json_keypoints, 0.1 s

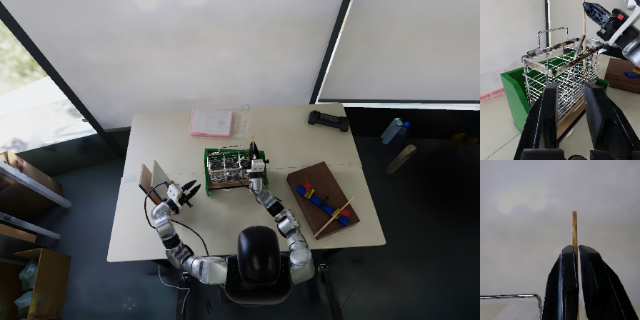R 455 -6 302, 88 6 48, 10 -99 -6, 4. L 317 215 248, 68 -73 -1, -73 -68 2, 21. Camera -99 42 1175, 49 0 -87, -3 -100 -2
{"right": {"points": [349.8, -13.0, 244.9, 454.0, 5.9, 302.7, 456.3, -18.0, 301.3]}, "left": {"points": [235.3, 303.0, 249.2, 302.3, 201.4, 248.5, 332.2, 229.3, 247.8]}}

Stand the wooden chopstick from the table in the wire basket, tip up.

{"right": {"points": [349.0, -12.6, 246.6, 452.6, 4.7, 305.6, 454.6, -15.2, 304.5]}, "left": {"points": [235.3, 303.0, 248.9, 302.0, 201.1, 248.3, 332.4, 229.5, 247.5]}}
